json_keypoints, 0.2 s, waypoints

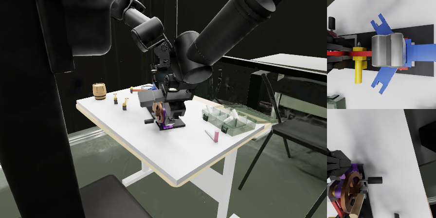R 181 -171 50, 16 45 -88, 34 81 47, 0. L 275 -30 80, -11 -24 -97, 93 -38 -1, 10. Camera -279 -695 402, 59 71 -40, 77 -64 0
{"right": {"points": [161.4, -224.2, 155.4, 177.2, -178.7, 45.1, 184.0, -162.4, 54.5]}, "left": {"points": [287.9, -1.9, 195.7, 289.1, -35.9, 79.7, 261.3, -24.6, 80.0]}}

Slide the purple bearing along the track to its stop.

{"right": {"points": [162.9, -224.8, 154.9, 179.2, -179.5, 44.5, 186.0, -163.2, 54.0]}, "left": {"points": [287.9, -1.9, 195.7, 284.4, -33.9, 79.7, 265.8, -26.4, 79.9]}}
